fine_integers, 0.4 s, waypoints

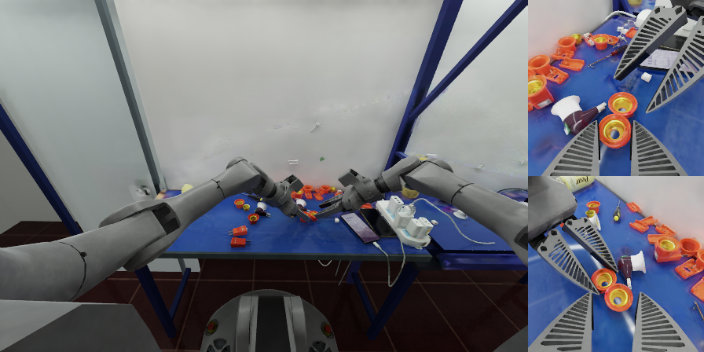R 378 -200 57, 32 62 -72, 89 -46 0, 61. L 382 -137 29, 33 -61 -72, -89 -46 -1, 45. Base. Camera -240 26 569, 87 1 -50, 2 -100 1
37828,-20019,5749,-22248,-13446,-8983,6115,38180,-13675,2922,22271,-13594,9050,4480,0,0,0

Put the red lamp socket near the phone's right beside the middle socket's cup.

38131,-19760,4908,-22204,-13448,-8901,6242,37858,-12256,5258,22277,-13583,9007,0,-63,-19,-13
